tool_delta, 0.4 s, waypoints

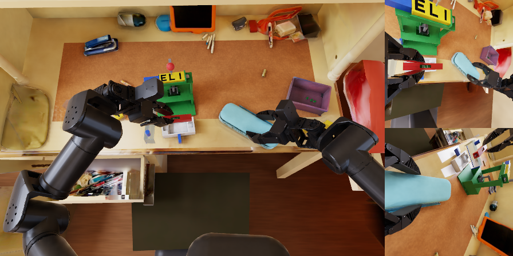R 208 940 339, -65 67 36, 54 8 84, 72. L -76 850 332, 60 80 5, 9 0 -100, 19. Camera 974, 0 94 33, 100 0 0

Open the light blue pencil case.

R505505495509501512496 L500500500500500500481
